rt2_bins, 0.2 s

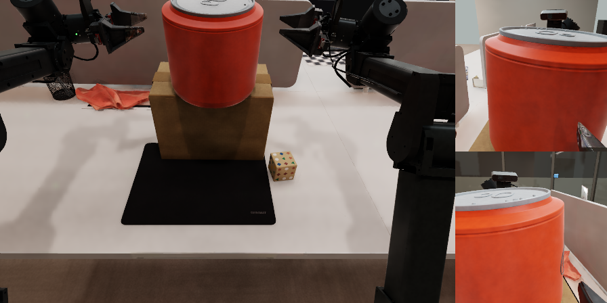R 513 -170 367, 17 98 7, 99 -17 0, 87. L 522 144 359, 13 -99 7, -99 -13 2, 87. Camera -93 -33 547, 74 -3 -67, -1 -100 3

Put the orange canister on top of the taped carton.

0 128 126 129 128 128 128 0 128 130 128 129 128 129 0
